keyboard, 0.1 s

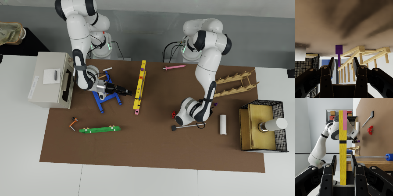R -117 1260 387, 97 1 -24, -1 100 0, 34. L 452 1397 339, 75 51 42, -47 -3 88, 43. Camera 1449, 0 96 27, 100 0 0

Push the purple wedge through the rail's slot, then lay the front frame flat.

L> x1
